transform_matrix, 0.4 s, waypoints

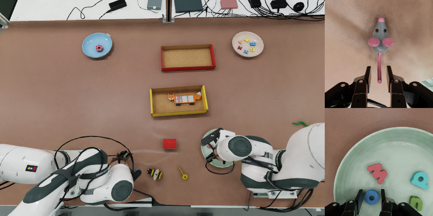R 46 -227 18, 0 -1 -100, 51 -86 1, 35. L 32 284 30, 33 33 -88, -70 71 0, 28. Camera -12 26 938, 33 2 -94, -1 -100 -2
right matrix: 0.858 0.513 0.005 0.046 0.513 -0.858 -0.010 -0.227 -0.001 0.011 -1.000 0.018; gripper: 0.035
left matrix: -0.631 -0.701 0.333 0.032 -0.620 0.713 0.326 0.284 -0.466 -0.001 -0.885 0.030; gripper: 0.028

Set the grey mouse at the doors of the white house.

right matrix: 0.857 0.515 -0.005 0.044 0.515 -0.857 -0.011 -0.229 -0.010 0.007 -1.000 0.020; gripper: 0.000
left matrix: -0.630 -0.702 0.333 0.033 -0.622 0.712 0.325 0.284 -0.465 -0.002 -0.885 0.030; gripper: 0.000
